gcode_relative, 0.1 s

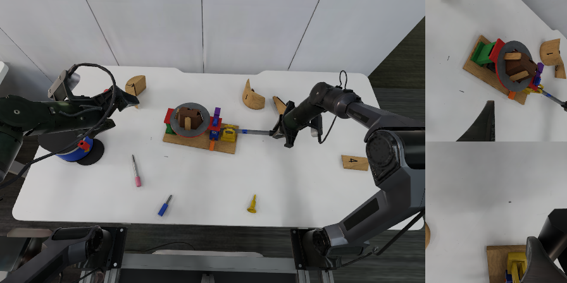R 344 -234 115, 5 29 -96, -98 19 1, 20. L 289 223 316, 56 -40 -72, 26 -75 61, 95. Camera -12 3 765, 44 -2 -90, 0 -100 2

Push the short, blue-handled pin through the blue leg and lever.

T1 G91 G1 X0.9 Y2.4 Z-0.5 A0.0 B0.0 C0.0 S0.0
T2 G91 G1 X0.0 Y0.0 Z0.0 A0.0 B0.0 C0.0 S95.2
